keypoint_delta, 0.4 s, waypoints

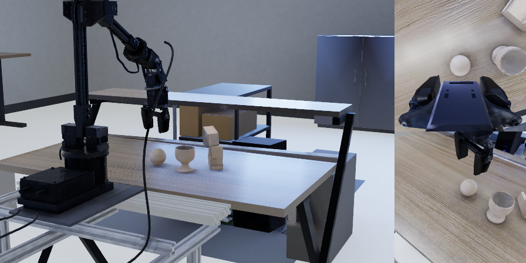R -105 273 1417, 6 100 6, 64 1 -77, 55. Camera 374, 0 20 98, 100 0 0

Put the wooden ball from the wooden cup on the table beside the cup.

done
